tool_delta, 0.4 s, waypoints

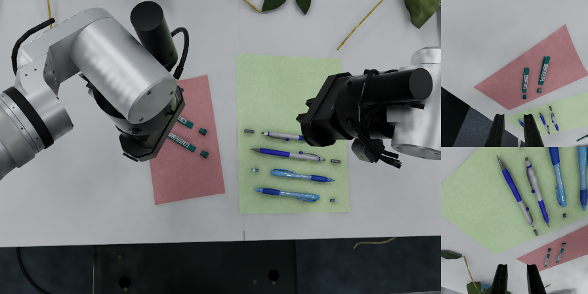R 284 733 171, -23 97 13, -51 0 -86, 21. L 49 746 128, 25 96 -14, 48 0 87, 21. Camera 860, 18 97 14, 98 -19 0

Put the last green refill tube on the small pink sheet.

R626404513503518517501 L500491499499497499501
